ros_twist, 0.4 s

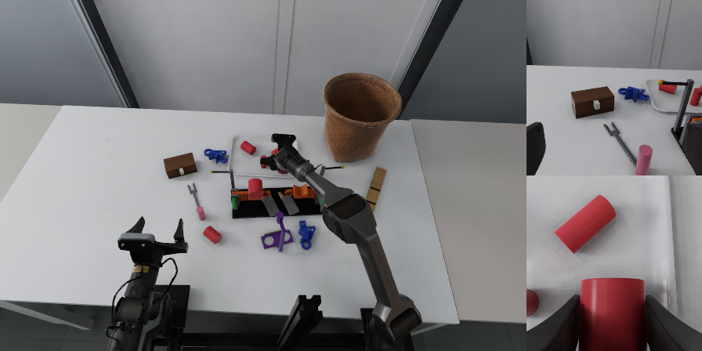R 523 -26 34, 52 -2 -86, 0 -100 2, 46. L 191 296 200, 99 0 -14, 1 -100 2, 100. Camera -141 24 937, 56 2 -83, 6 -100 2

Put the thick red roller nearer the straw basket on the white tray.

right_twist: {linear: {x: 0.001, y: 0.000, z: -0.002}, angular: {x: 0.00, y: 0.00, z: -0.02}}
right_gripper: {position: 0.059}
left_twist: {linear: {x: 0.000, y: 0.000, z: 0.000}, angular: {x: 0.00, y: 0.00, z: 0.00}}
left_gripper: {position: 0.100}
